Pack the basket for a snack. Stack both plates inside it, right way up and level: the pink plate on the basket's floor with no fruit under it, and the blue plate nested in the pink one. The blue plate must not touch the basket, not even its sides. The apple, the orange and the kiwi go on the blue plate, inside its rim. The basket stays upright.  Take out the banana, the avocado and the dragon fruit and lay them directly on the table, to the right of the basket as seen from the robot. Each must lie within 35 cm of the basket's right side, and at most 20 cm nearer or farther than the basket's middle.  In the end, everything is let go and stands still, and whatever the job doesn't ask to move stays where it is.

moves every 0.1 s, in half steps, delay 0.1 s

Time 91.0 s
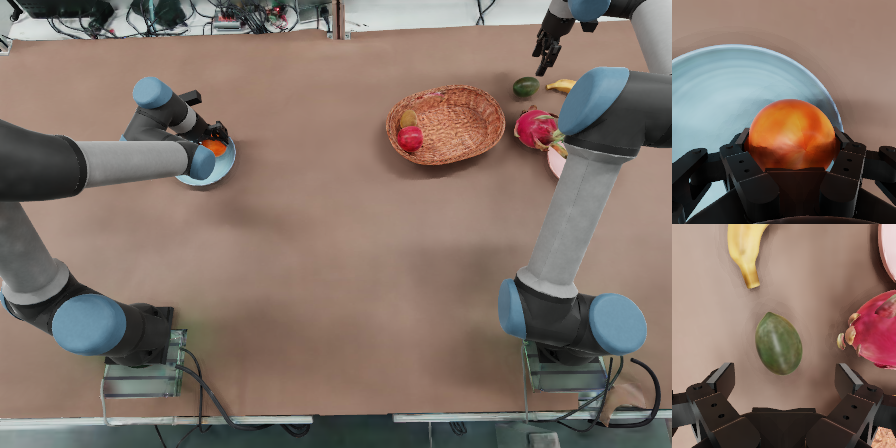C568 R638736462497598479485479403085 L402754411518598512596480518064

L498486500500500500521
L496476498500500500518
L494466498
L492456496
L490452496
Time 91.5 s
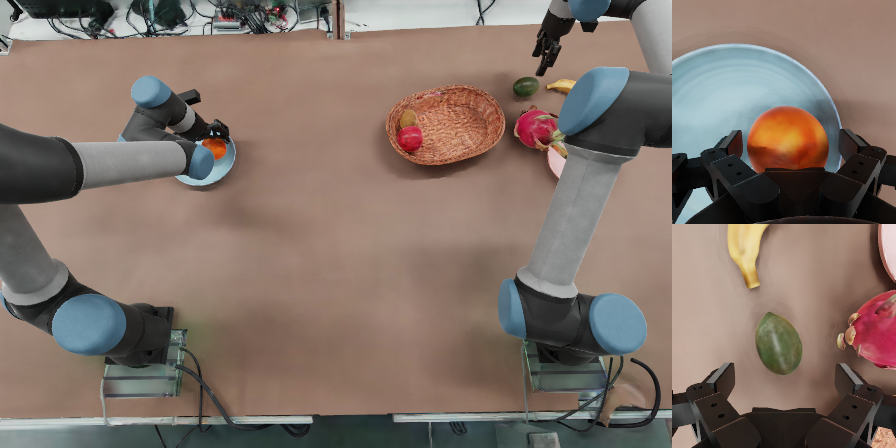C568 R638736462497598479485479403085 L402752411518598512596480518084

L490450496
L490448496
L490448498
L490446498
L490446498
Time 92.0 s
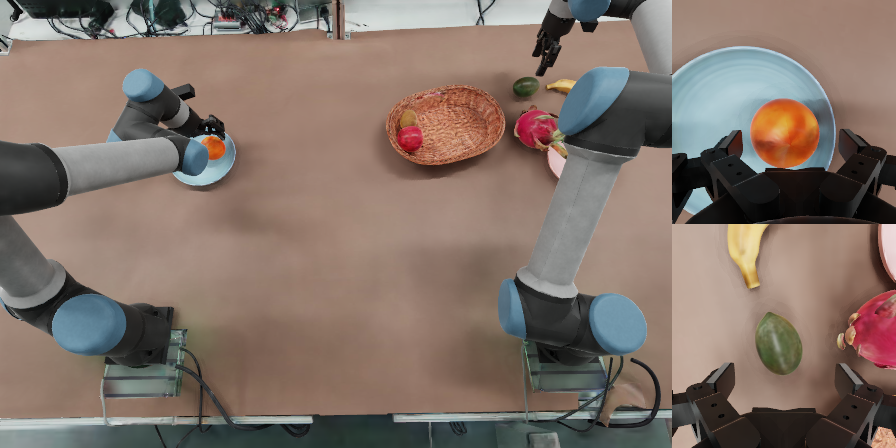C568 R638736462497598479485479403085 L401745410518598512596480518084

L490448498
L492460498
L494472500
L496482502
L498488502
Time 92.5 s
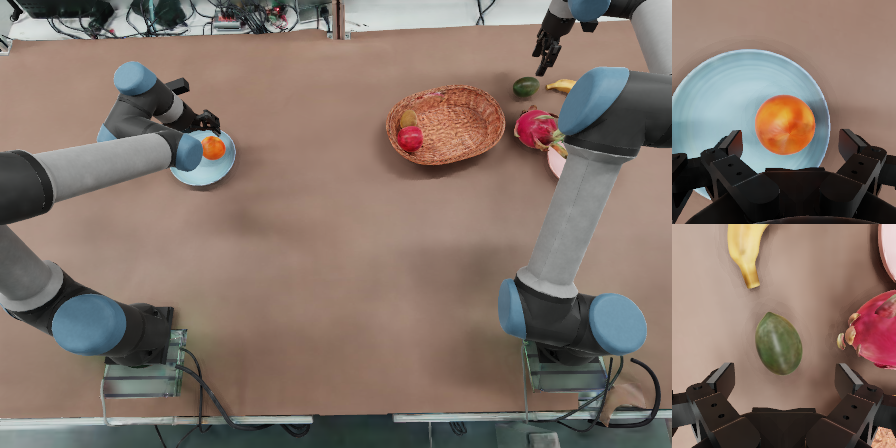C568 R638736462497598479485479403085 L399740409518598512596481518084

L500492504
L500494504
L500496502
hold
hold
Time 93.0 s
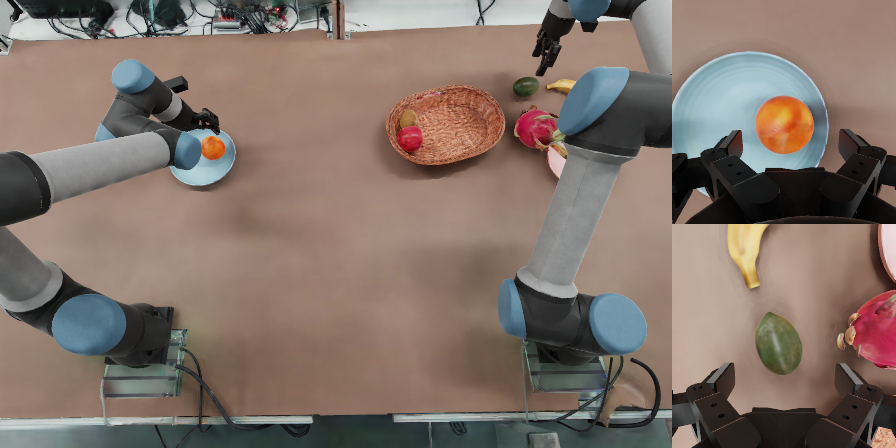C568 R638736462497598479485479403085 L399739409518598512596480518084

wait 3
L510500506500502500500
L542498525502510502500
L591494551506522504500
L653492578508538508500
L721490597512554512500
L689492579510546510500
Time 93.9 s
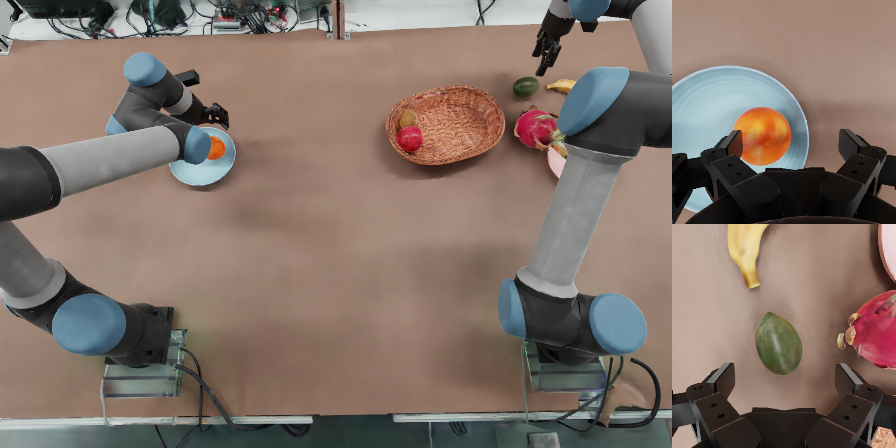C568 R638736462497598479485479403085 L412737417518598513598481507084

L739492580512556512500
L787494572514564514500
L739498554512552512500
L793500540514562514500
L720504523510546510500
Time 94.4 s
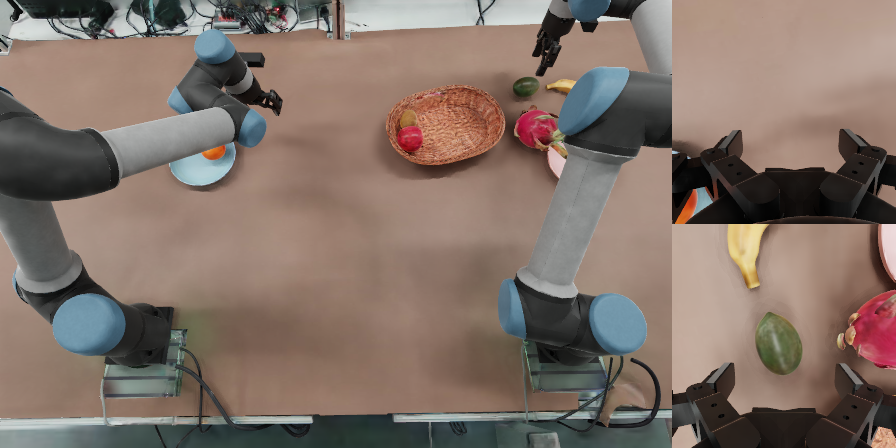C568 R638736462497598479485479403085 L449735428516598515597488477084

L774506506514558512500
L710508497510544508500
L766510478514556510500
L704510477510542508500
L753514454514552510500
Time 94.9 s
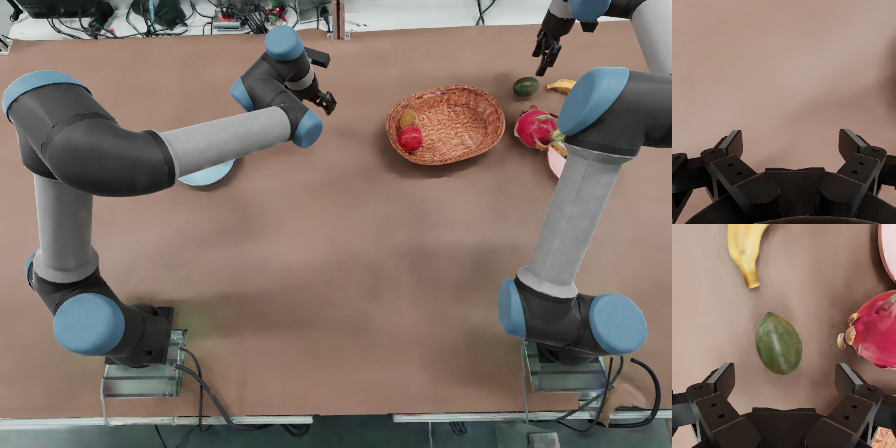C568 R638736462497598479485479403085 L482735429515597517589494454084

L783516428516558510500
L731516436512548510500
L743518418514552510500
L729520407512548508500
L709520405512546508500
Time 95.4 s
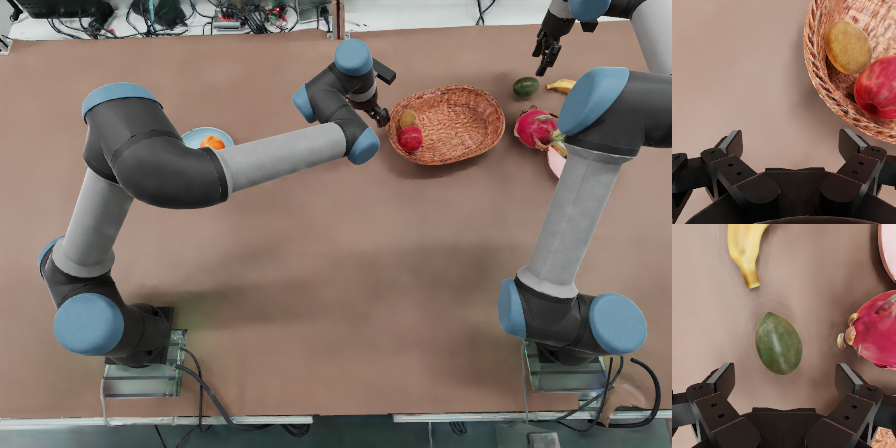C568 R638736462497598479485479403085 L522736420516597520572503430084

L669518417510536506500
L613516440508526504500
L567514461504516504500
L534512479502508502500
L516510488
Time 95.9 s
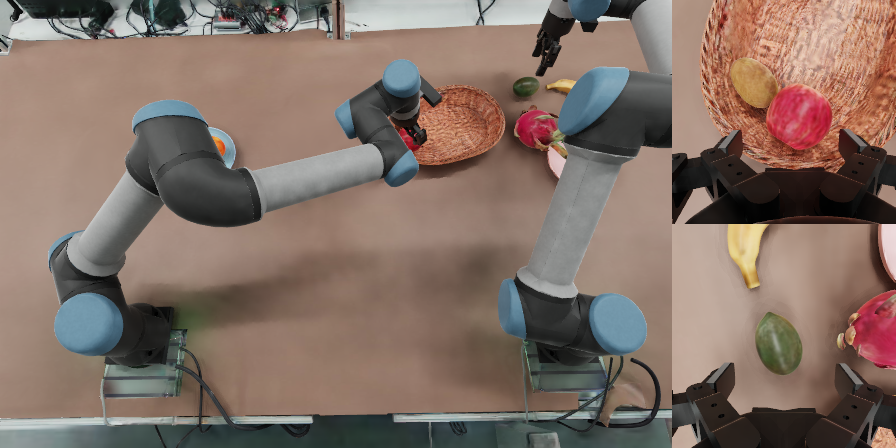C568 R638736462497598479485479403085 L542738410517596521560507420084

L508510494
L504508496
L502508498
L500506498
hold
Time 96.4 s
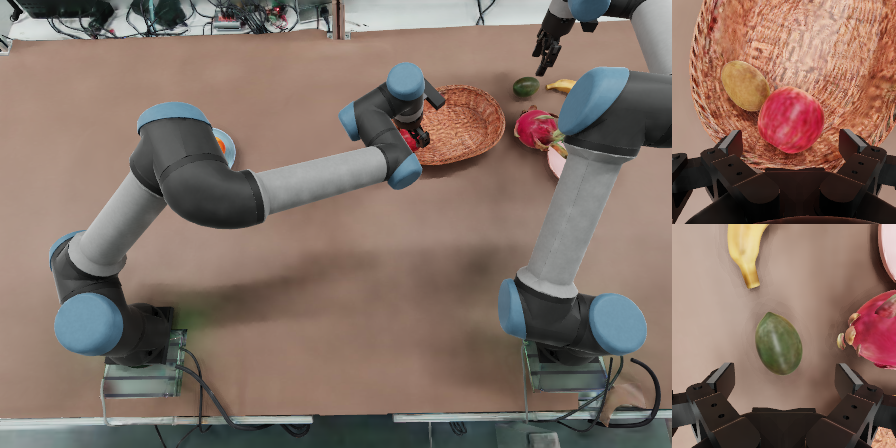C568 R638736462497598479485479403085 L543739409517596521559507420084

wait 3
L502510502
L506518504
L508526506
L510528508
L512526508
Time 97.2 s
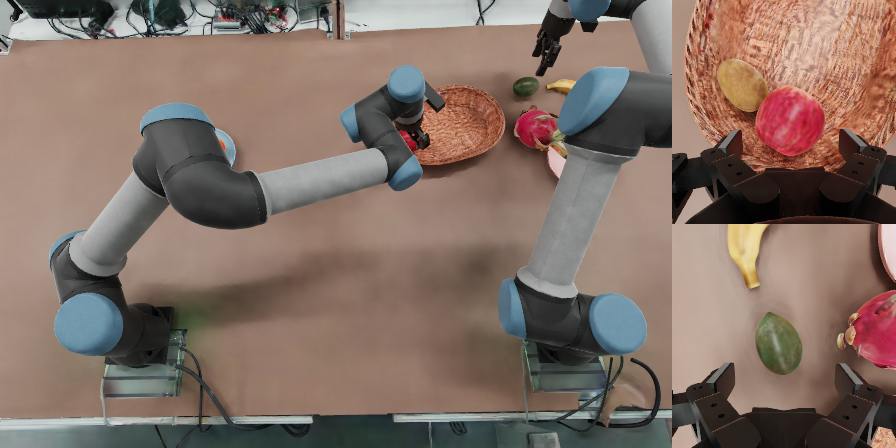C568 R638736462497598479485479403085 L544741410516596521559507420084

L512524508
L510520508
L508518508
L506516508
L506516508
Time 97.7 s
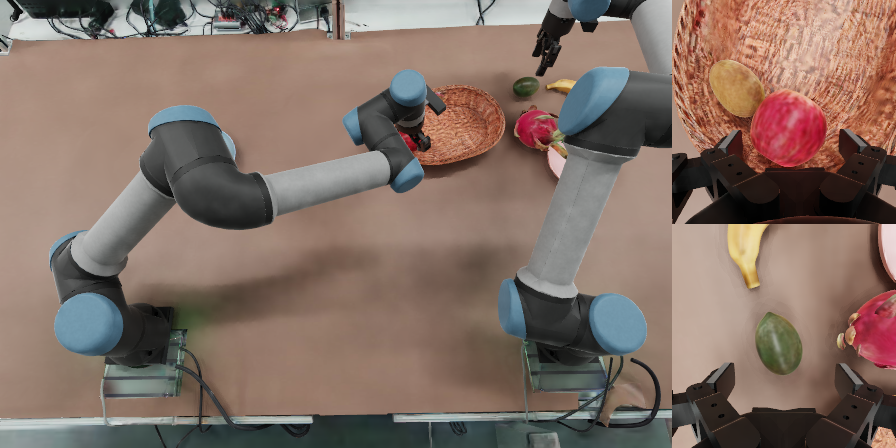C568 R638736462497598479485479403085 L545745410516596521559508420084

L504514508
L504514508
L504512508
L504510506
L502508506
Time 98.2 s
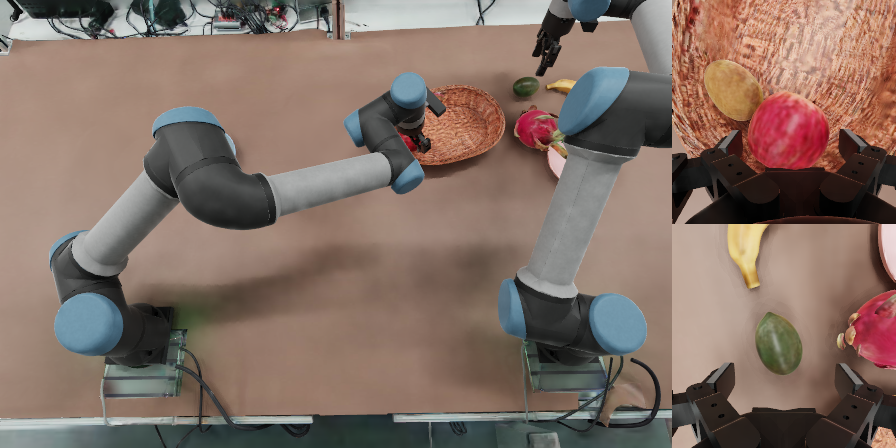C568 R638736462497598479485479403085 L546748411516596521559508420084

L502508506
L502506506
L502506506
L502506506
L502506506
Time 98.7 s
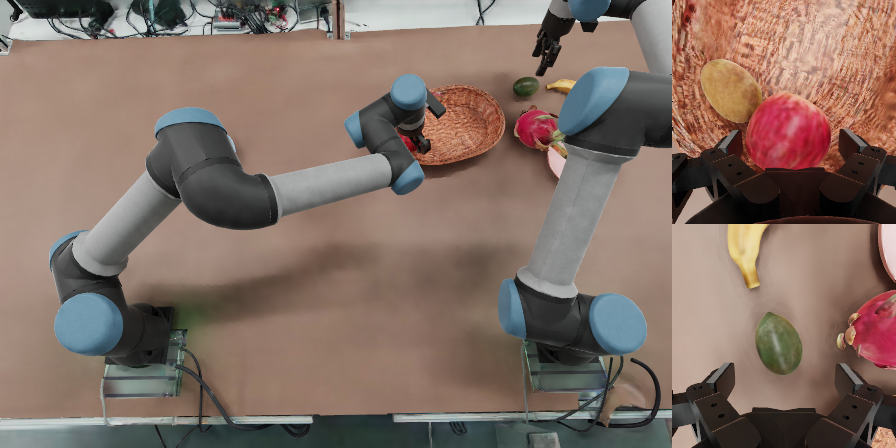C568 R638736462497598479485479403085 L546749411516596521559508420084

L502506506
L502506506
L502504506
L502504506
L502504506
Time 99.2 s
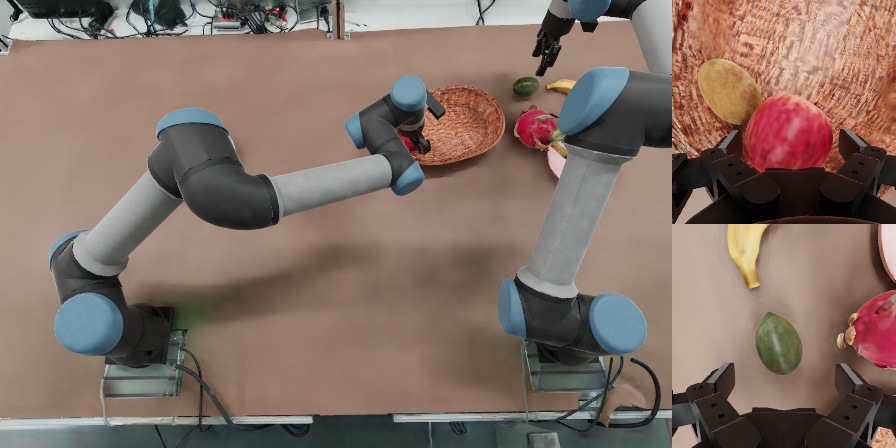C568 R638736462497598479485479403085 L546750411516596521559508420084

L502504506
L502504506
L502502506
L502500504
L502498504
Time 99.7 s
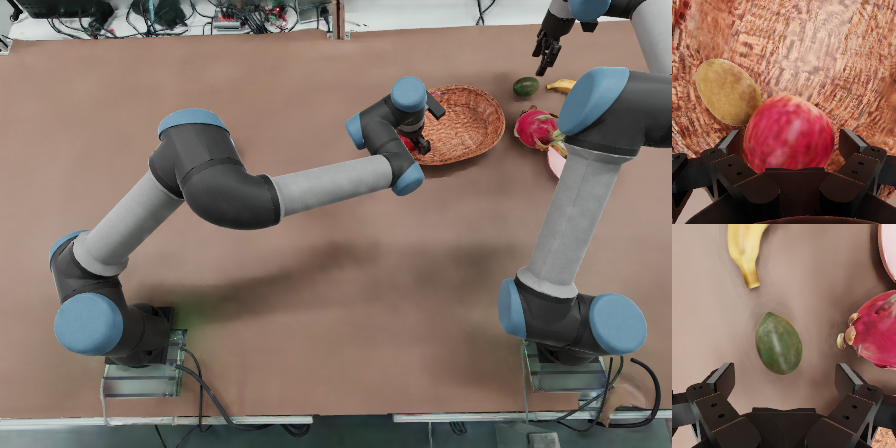C568 R638736462497598479485479403085 L546751412516596521559508420084

L500498504
L500498504
L500498504
hold
hold
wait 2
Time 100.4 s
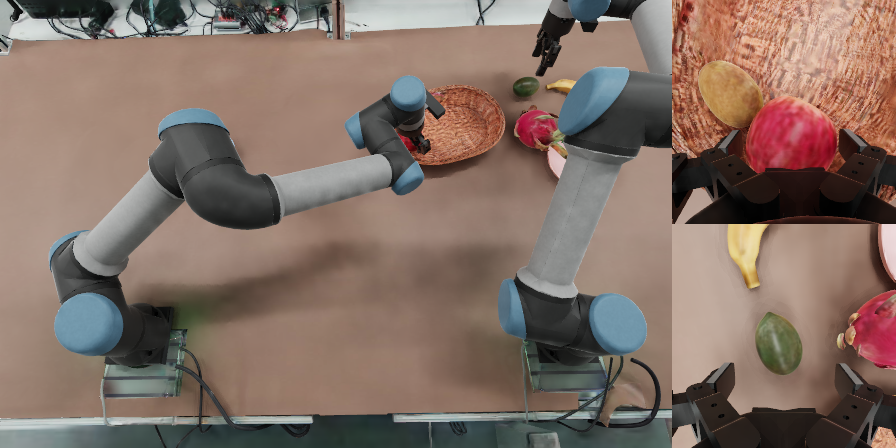C568 R638736462497598479485479403085 L546751412517596521560507420084

hold
L500500498500500502460
L500500498500500502460
L500500500500500502460
hold
L500500498500500500460
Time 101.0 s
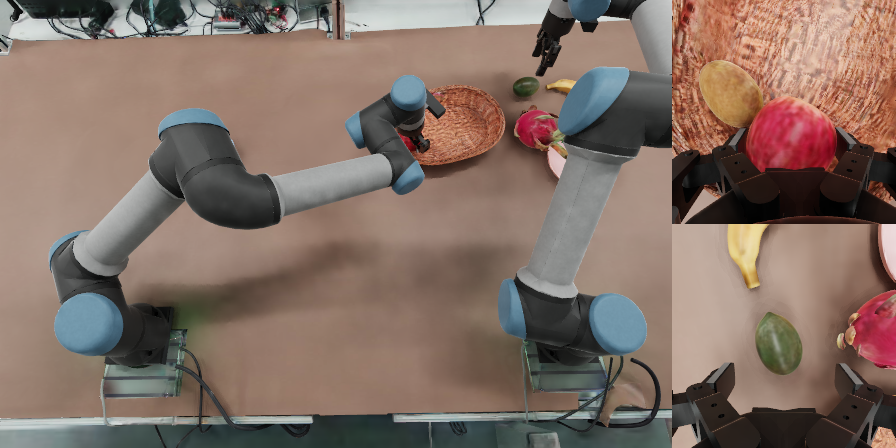C568 R638736462497598479485479403085 L546751412516596521559508420069

L500502498500500500460
L500502498500500500460
L500502498500500500460
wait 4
L500488500
L500476500
L500464500
L500456500
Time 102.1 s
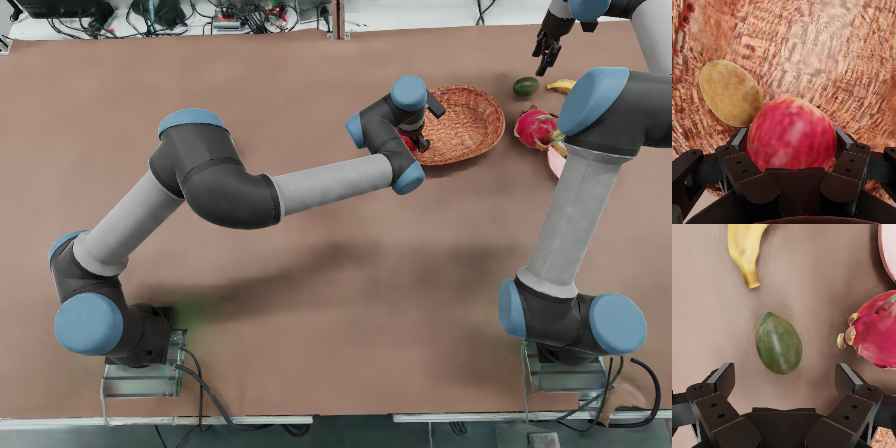C568 R638736462497598479485479403085 L546750412516596521559508420068

L502446500
L502440502
L504436502
L504434502
L504434502
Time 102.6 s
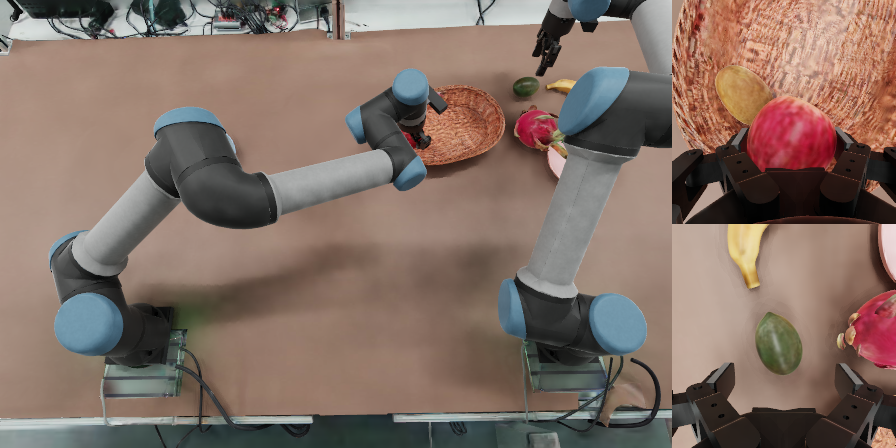C568 R638736462497598479485479403085 L546745412515597521559508420068

L504440502
L504438502
L502438502
L502436504
L502436504
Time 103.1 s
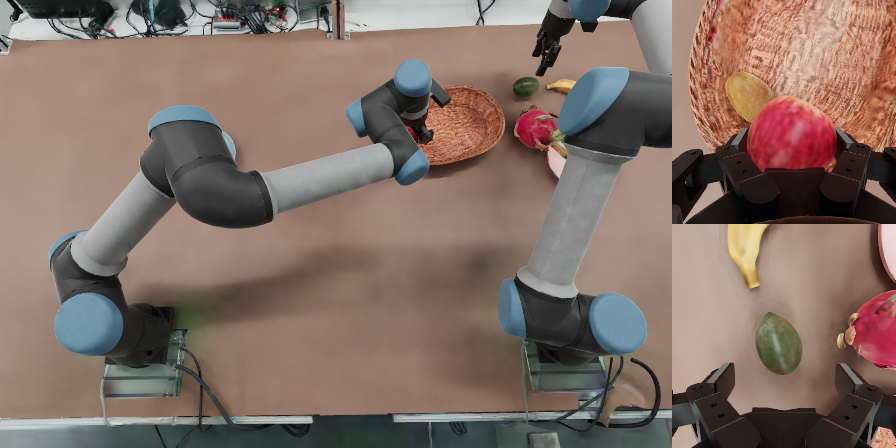C568 R638736462497598479485479403085 L546738412515597521559508420068

L502446504
L502458504
L502468504
L502474504
L502480502
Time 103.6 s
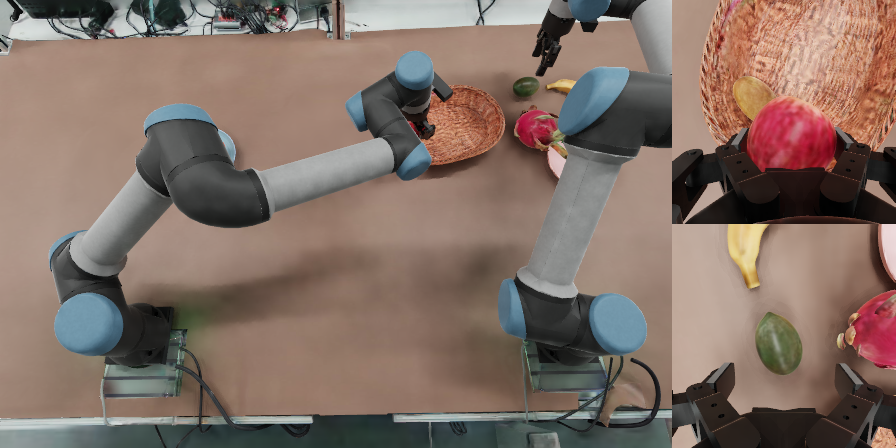C568 R638736462497598479485479403085 L546733412515597521559508420068

L502486502
L500494502
hold
L500504502
L500506500
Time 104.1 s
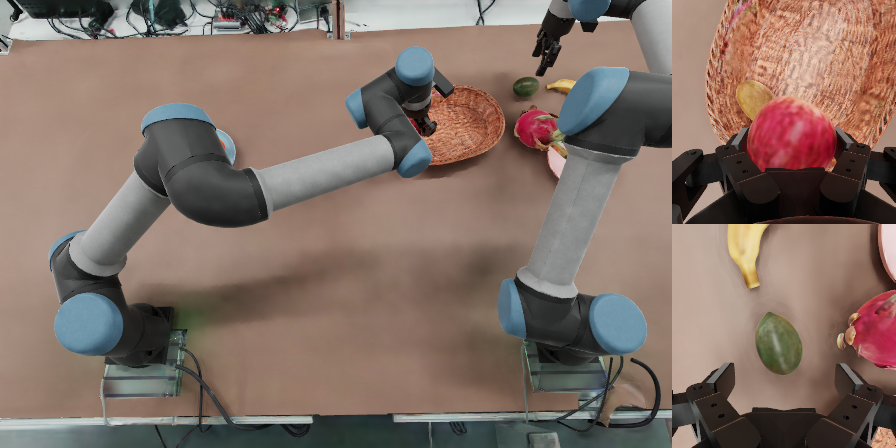C568 R638736462497598479485479403085 L546730412516596521560508420068

L500506500
L500506500
L500506500
L500506500
L500506500
L500506500
L500506500
L500504500
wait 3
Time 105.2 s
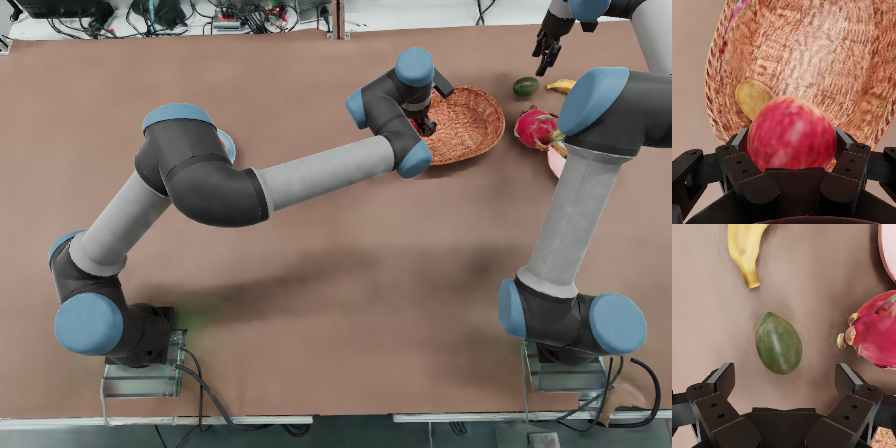C568 R638736462497598479485479403085 L546731412516596521559508420068

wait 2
L490498506
L462498525
L415496551
L359494582
L296492605498500502490
L236492620
L279492595
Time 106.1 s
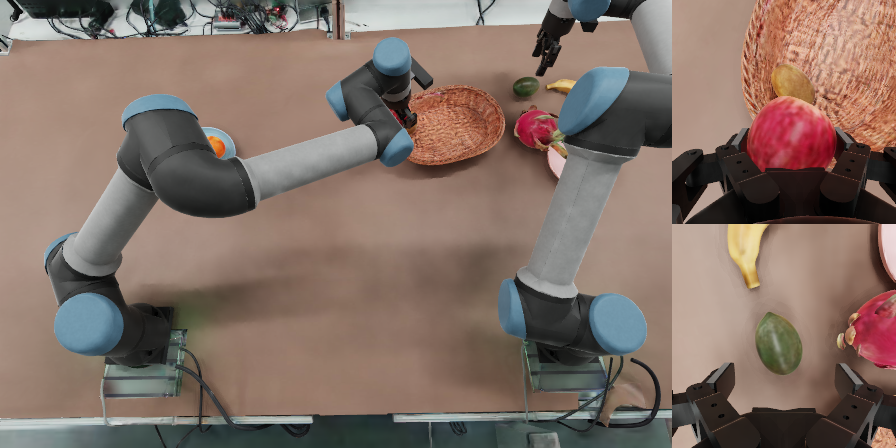C568 R638736462497598479485479403085 L528732423515597521559508420068

L239494592
L305494561
L251496560
L197500549
L245500536
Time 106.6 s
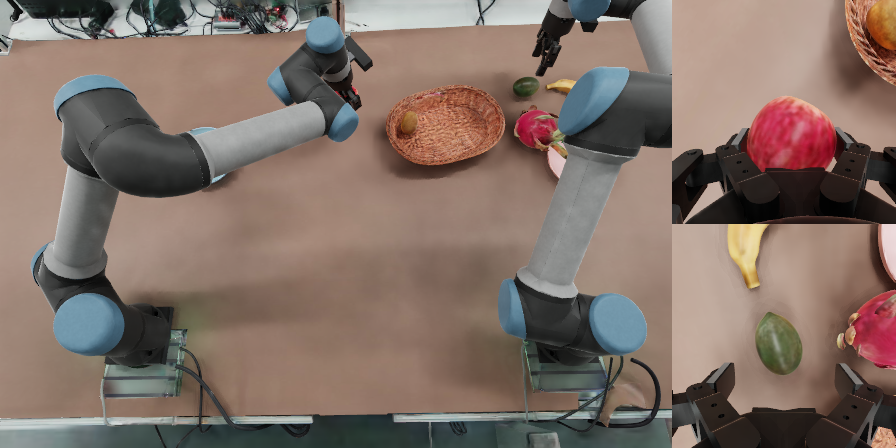C568 R638736462497598479485479403085 L492732436515597520559508420068

L198502519
L276500505
L230504486
L296504483
L251508462
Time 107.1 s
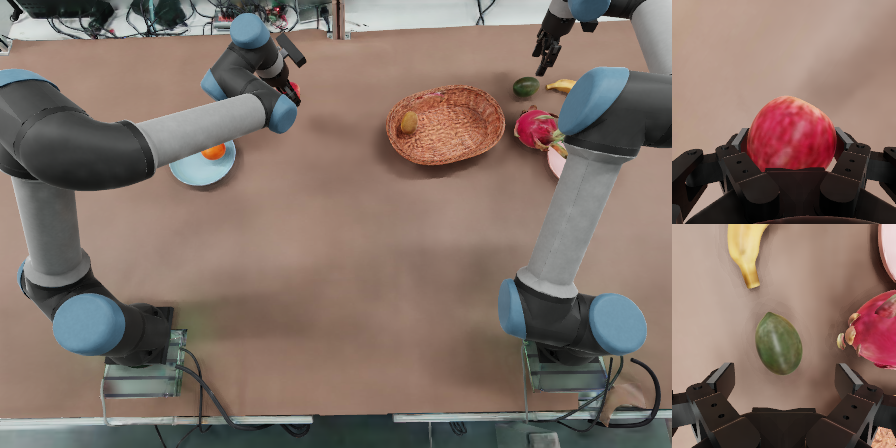C568 R638736462497598479485479403085 L452733438515597520559507420068

L217512436
L269510440
L249514418
L254518398
L307514415
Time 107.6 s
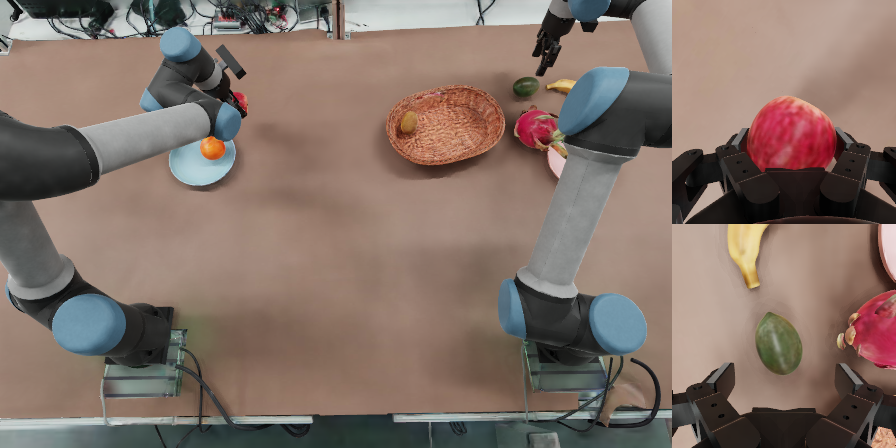C568 R638736462497598479485479403085 L414735430515597520559507420068

L311516403502500498490
L332514399
L349514402
L381512418
L421508443
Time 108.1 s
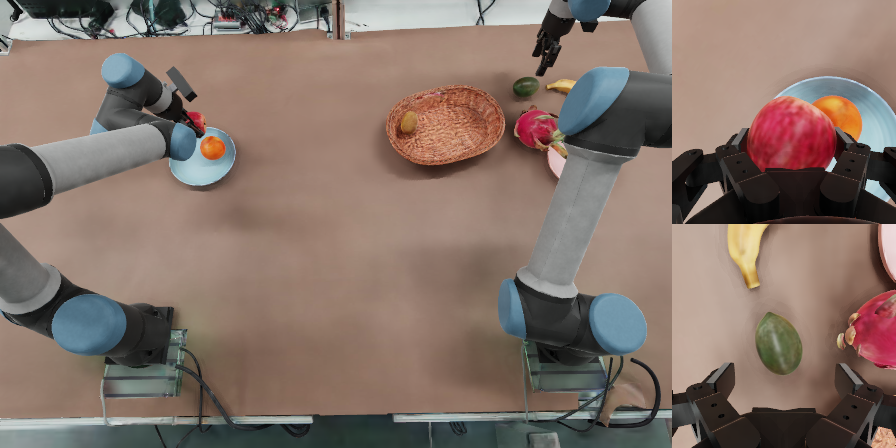C568 R638736462497598479485479403085 L388737416516597521559508420068

L455504463
L476500480
L488498488
L494498492
L498498496
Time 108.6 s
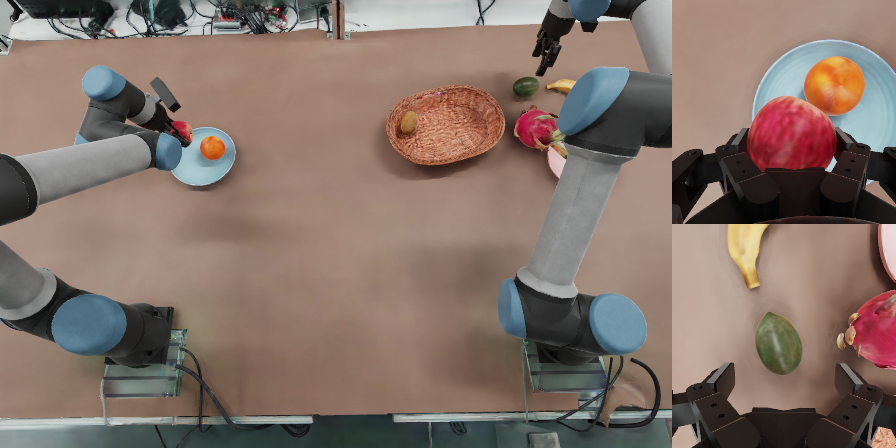C568 R638736462497598479485479403085 L382738412516597521559508420068

L498498496
hold
hold
hold
hold
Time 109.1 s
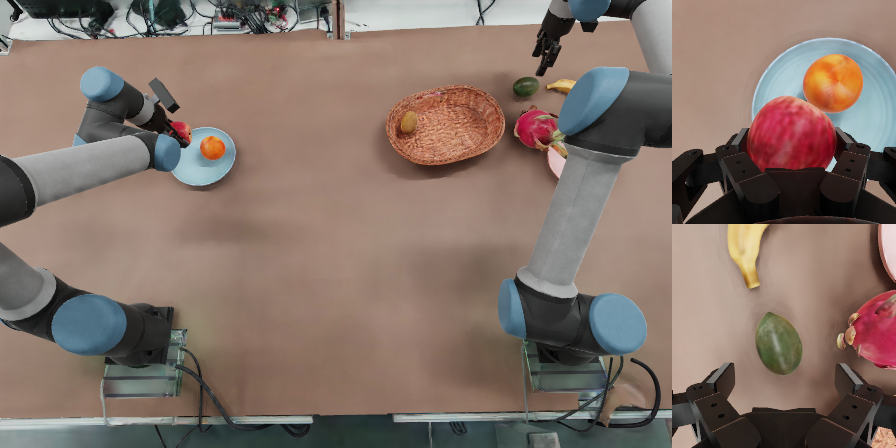C568 R638736462497598479485479403085 L382738411516596521559508420068

hold
L500512498
L500524496
L500534494
L500540492
L500542492
L500542492
L500536492
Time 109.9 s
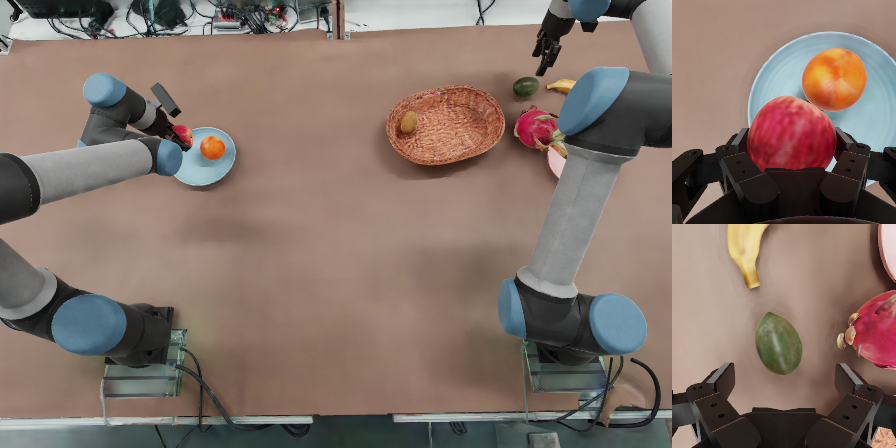C568 R638736462497598479485479403085 L382742410516596521559508420068

L500534494
L500532496
L500530498
L500528498
L502528498
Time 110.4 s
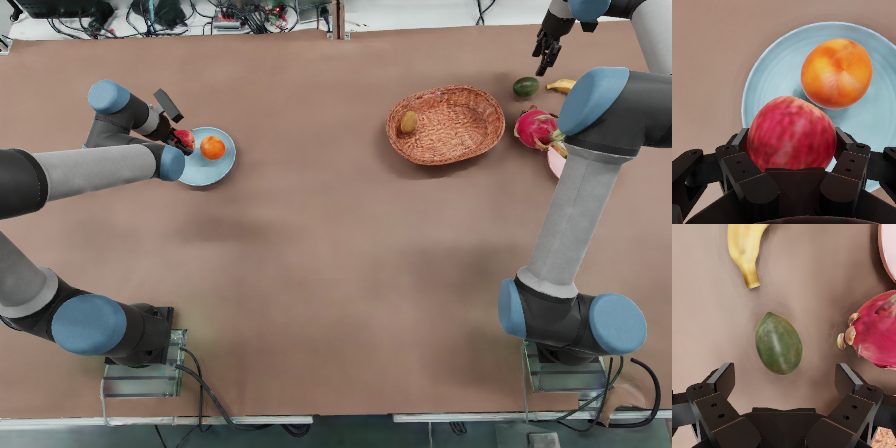C568 R638736462497598479485479403085 L382747410516596521559508420068

L502526498
L502524498
L500522498
L500520498
L500518498
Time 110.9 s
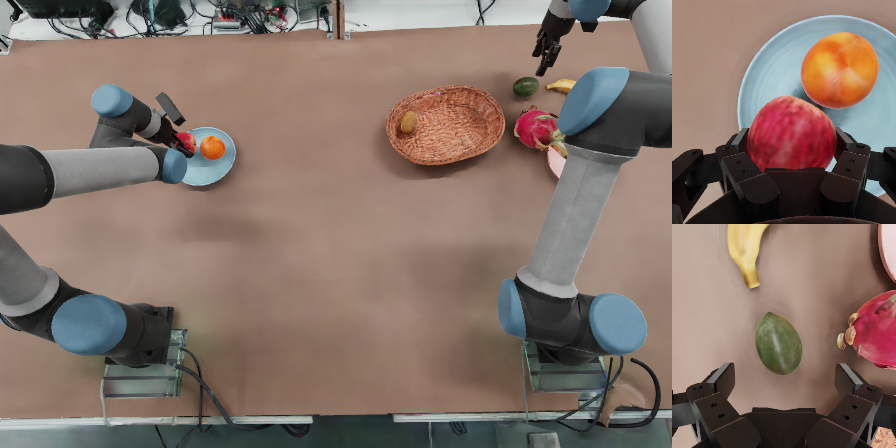C568 R638736462497598479485479403085 L382749410516596521559508420068

L500516498
L502516498
L502514500
L502514500
L500514500
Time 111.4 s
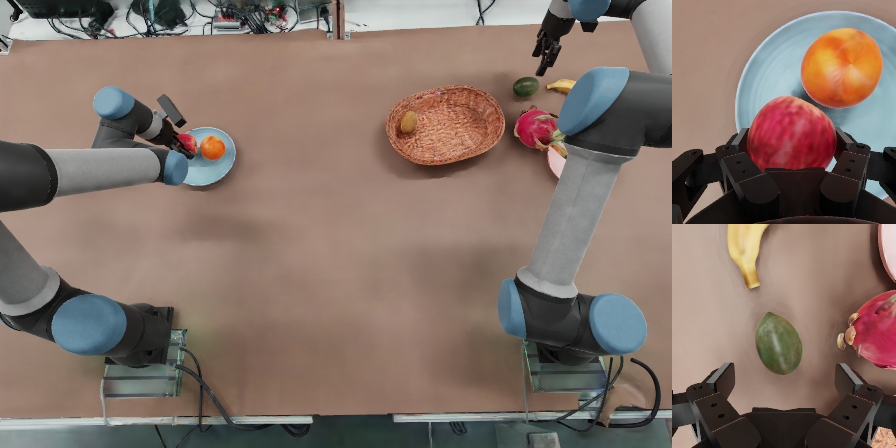C568 R638736462497598479485479403085 L382751410516596521559508420068

L500514498
L500514498
L500514498
L500514498
L502514498
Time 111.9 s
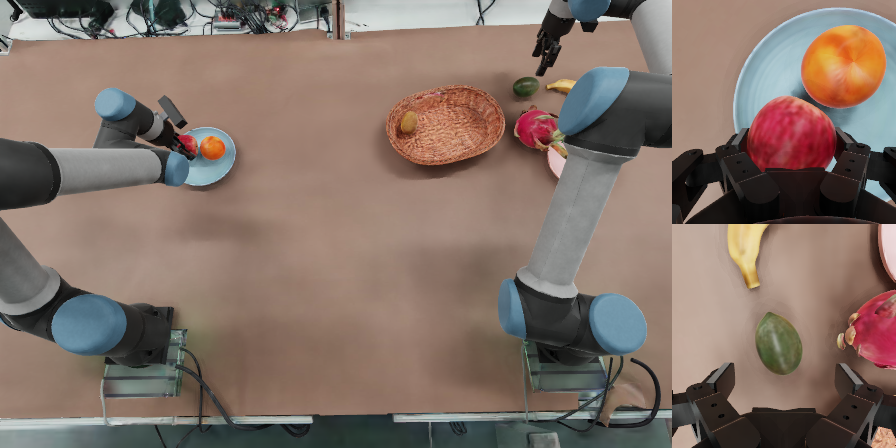C568 R638736462497598479485479403085 L382752410516596521559508420068

L502514498
L500512498
L500510498
L500508500
L500506500
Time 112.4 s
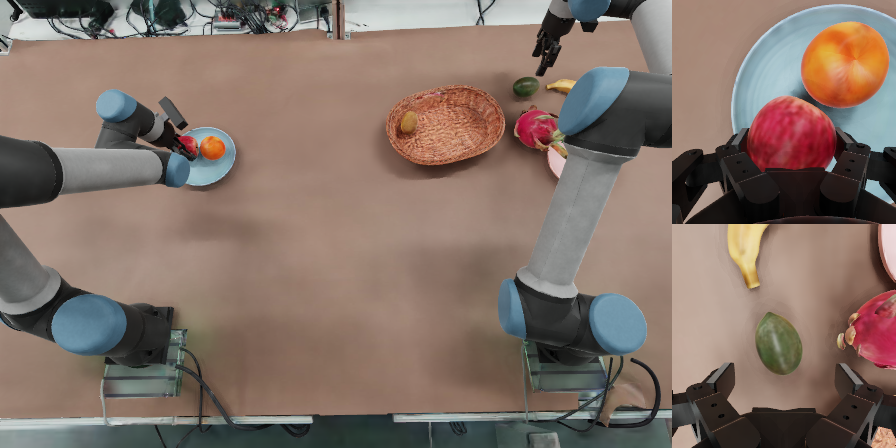C568 R638736462497598479485479403085 L382753409516596521559508420068

L502506500
L502504500
hold
hold
hold
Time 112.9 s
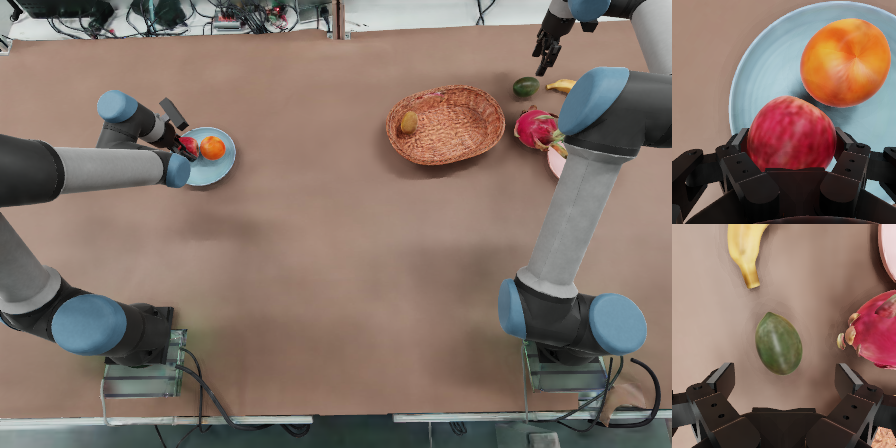C568 R638736462497598479485479403085 L382754409516597521559507420068

hold
hold
L500498500502500498516
L498496500502500498516
L498492498500500498516
L496490496500500500517
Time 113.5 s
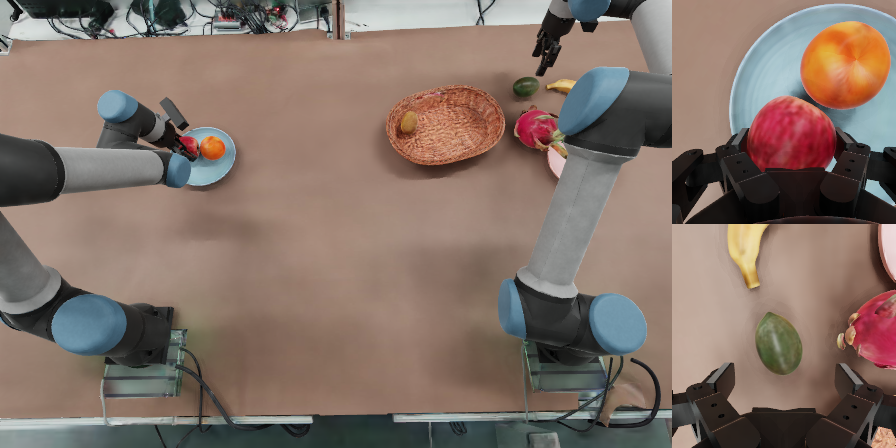C568 R638736462497598479485479403085 L382754410516596521559508420069

L494478494500500500515
L492468492
L490460490
L490456488
L488454486
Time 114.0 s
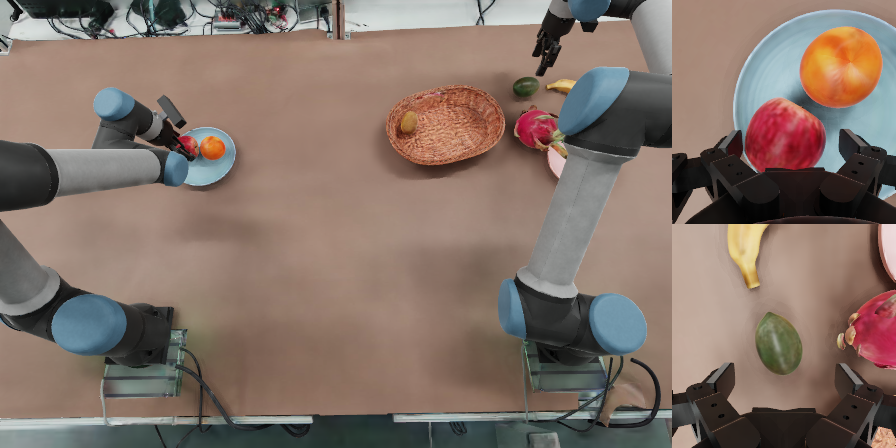C568 R638736462497598479485479403085 L381750409516596522560508420084

L488452486
L488452486
L488452486
L488452486
L488454488
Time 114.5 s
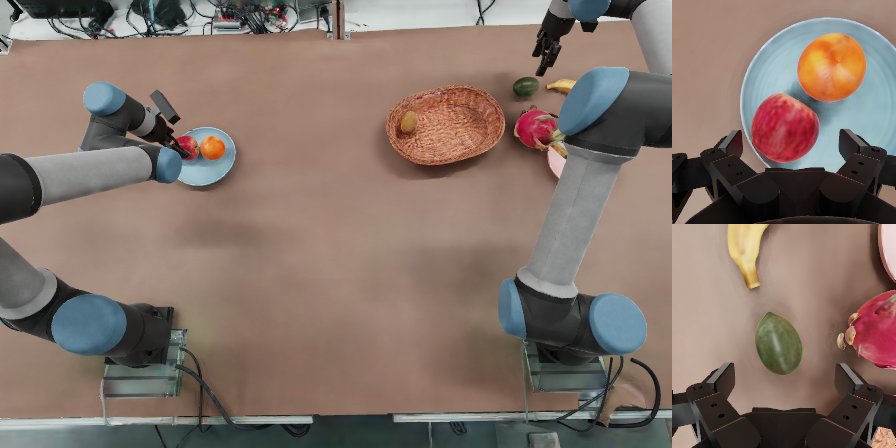C568 R638736462497598479485479403085 L380743407516596521560508420084

L490464490
L494476494
L496484496
L498490498
L498494498
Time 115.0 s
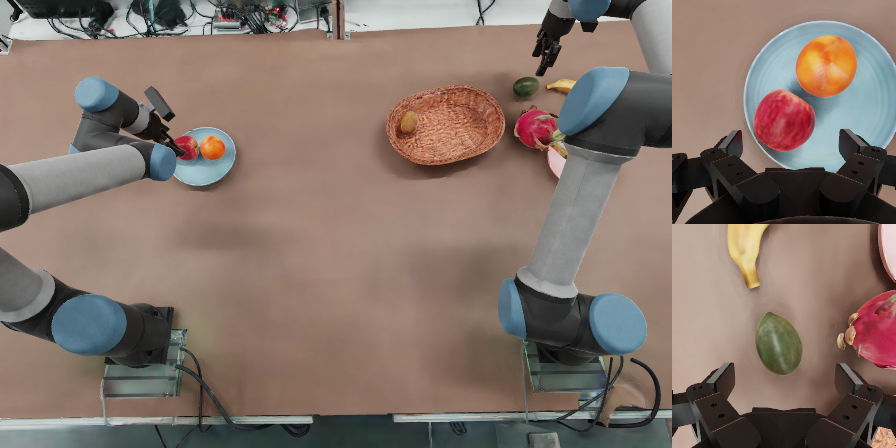C568 R638736462497598479485479403085 L379739406516596521560508420084

L498496500
hold
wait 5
L508500506
L526496522500506500500
L557492549500512502500
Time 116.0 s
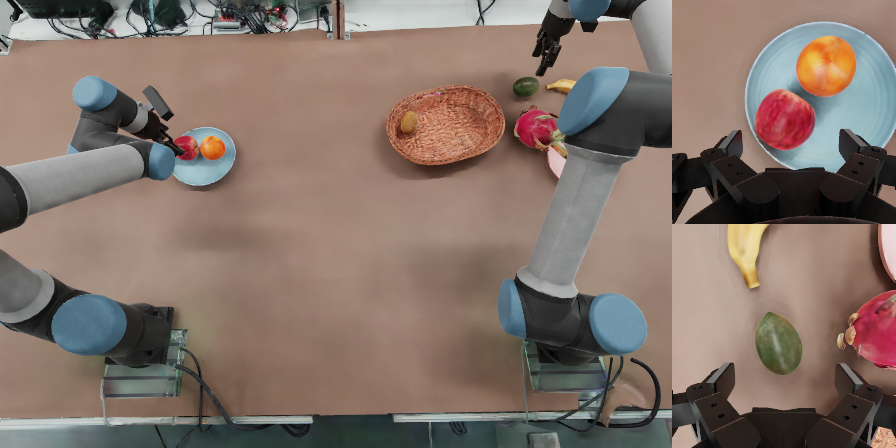C568 R638736462497598479485479403085 L379738407516596522559508420084

L597490579502520504500
L642486606502528504500
L688484629504536506500
L734484642504544506500
L694490611504536506500
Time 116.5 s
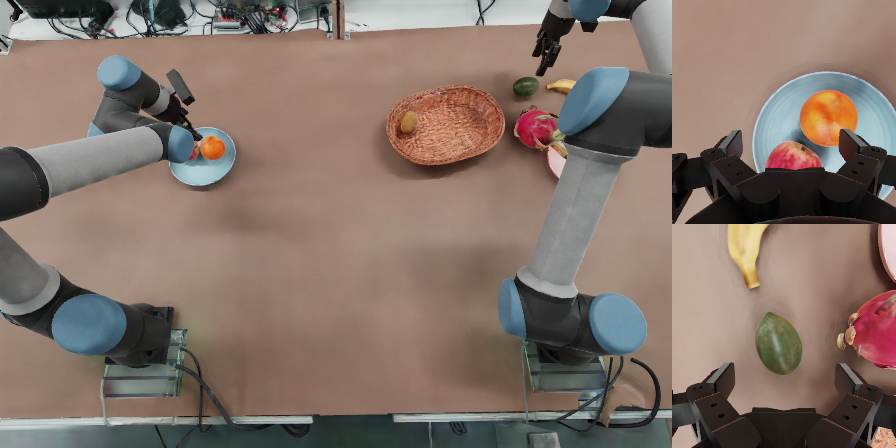C568 R638736462497598479485479403085 L395736419517596521550510414084

L726492609504540506500
L760494604504544506500
L715498579504534506500
L757500574504540506500
L793504560506546506500
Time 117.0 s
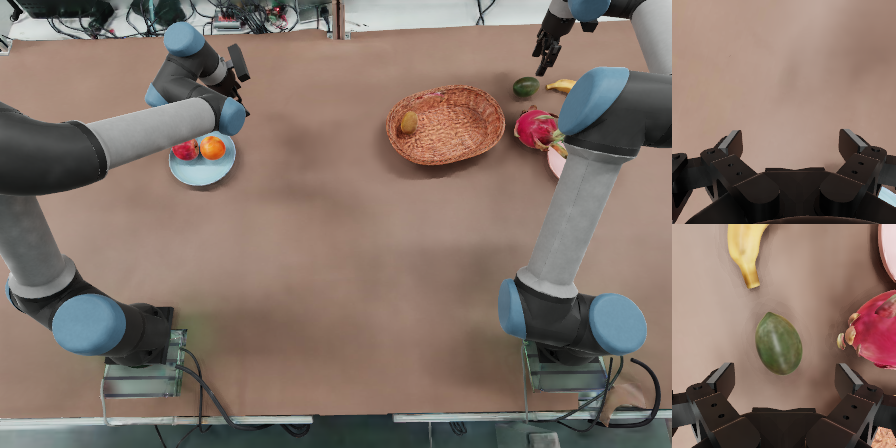C568 R638736462497598479485479403085 L429734436519596519531513406084

L739506544504538506500
L778510530504542506500
L706510515504532504500
L744514500504538506500
L778518482506542506500
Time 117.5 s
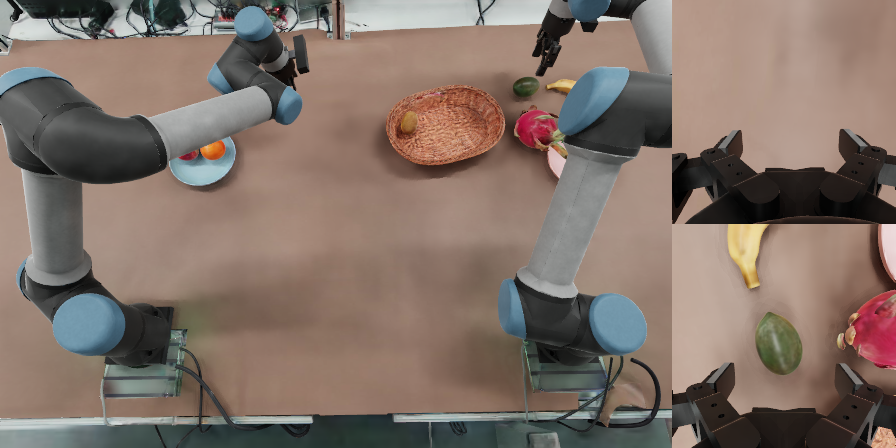C568 R638736462497598479485479403085 L470733444521596518509516402084

L728518479504534506500
L753522460506538506500
L759524442506540504500
L703522449504532504500
L709524435504534504500
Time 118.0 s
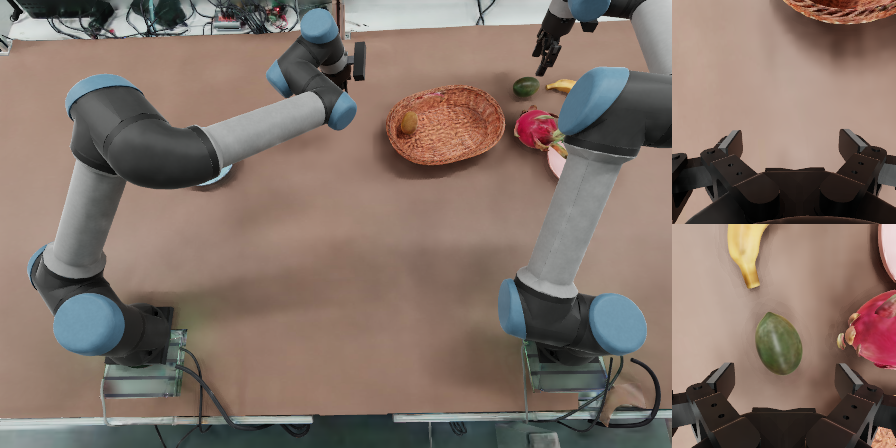C568 R638736462497598479485479403085 L508735439522596516489519402084

L699526425504532504500
L691526419504532504500
L669526423504528504500
L629522436504522502500
L585520455502514502500
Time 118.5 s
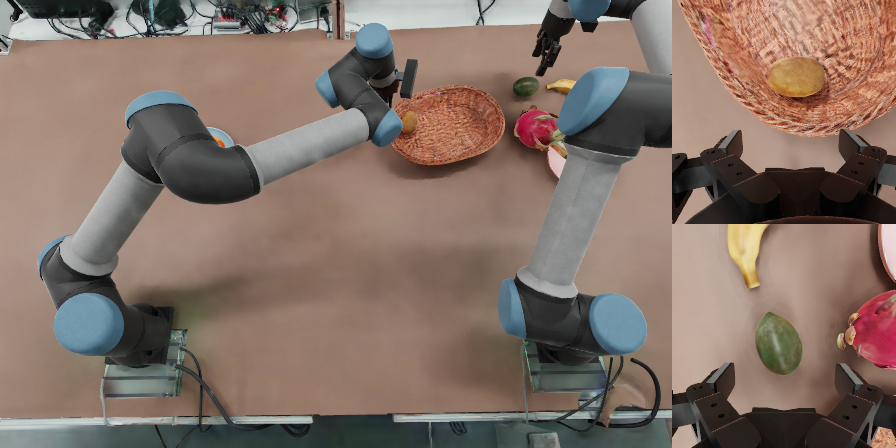C568 R638736462497598479485479403085 L536737429523596515474521406084

L548516473502508502500
L524514484
L512512490
L506510494
L504510496
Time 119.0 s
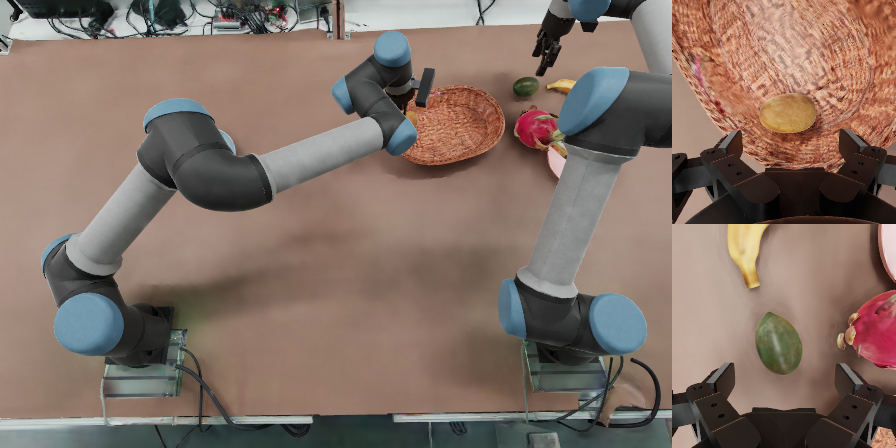C568 R638736462497598479485479403085 L542738426524596515470522407084

L502510496
L500508498
L500504500
hold
hold
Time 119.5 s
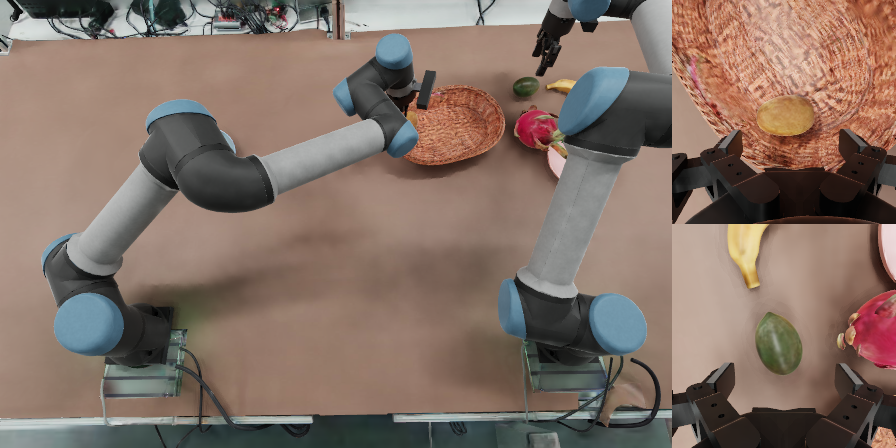C568 R638736462497598479485479403085 L542739425523596515470521407084

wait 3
L504508502496492490500
L508520504494484482500
L512528504494484482500
L512534504496486486500
L510536504498490490500
